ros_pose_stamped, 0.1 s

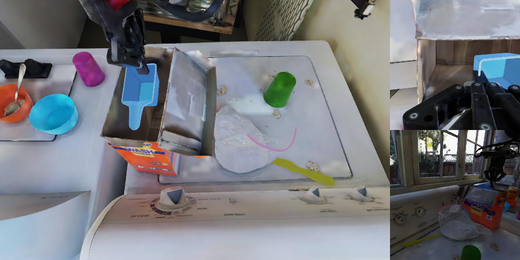R 660 167 240, 0 13 -99, 99 14 2, 2. Camera 917 332 547, -44 -11 -89, -23 97 0
pose: {position: {x: 0.6602, y: 0.1669, z: 0.2400}, orientation: {x: -0.655, y: -0.753, z: -0.051, w: 0.043}}
gripper: {position: 0.0025}

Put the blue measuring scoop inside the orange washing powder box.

pose: {position: {x: 0.6650, y: 0.1696, z: 0.1898}, orientation: {x: -0.655, y: -0.752, z: -0.058, w: 0.038}}
gripper: {position: 0.0005}
